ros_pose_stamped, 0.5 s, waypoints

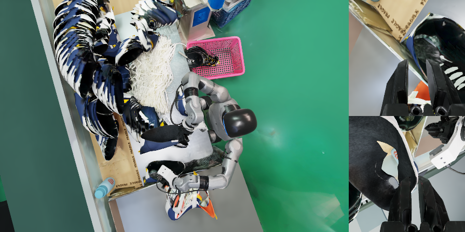R 267 17 335, 55 47 -68, -13 86 50, 8. L 423 204 180, 66 -15 -73, -66 -58 -48, 20. Camera 263 -59 1322, -1 -4 -100, -96 28 0
right_pose: {position: {x: 0.2667, y: 0.0166, z: 0.3348}, orientation: {x: 0.017, y: 0.917, z: 0.264, w: 0.297}}
right_gripper: {position: 0.0082}
left_pose: {position: {x: 0.4229, y: 0.2039, z: 0.1798}, orientation: {x: -0.816, y: 0.448, z: -0.351, w: 0.100}}
left_gripper: {position: 0.0195}

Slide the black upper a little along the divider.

right_pose: {position: {x: 0.2677, y: 0.0161, z: 0.3362}, orientation: {x: 0.019, y: 0.917, z: 0.266, w: 0.297}}
right_gripper: {position: 0.0000}
left_pose: {position: {x: 0.4576, y: 0.1902, z: 0.1390}, orientation: {x: -0.777, y: 0.521, z: -0.298, w: 0.188}}
left_gripper: {position: 0.0185}
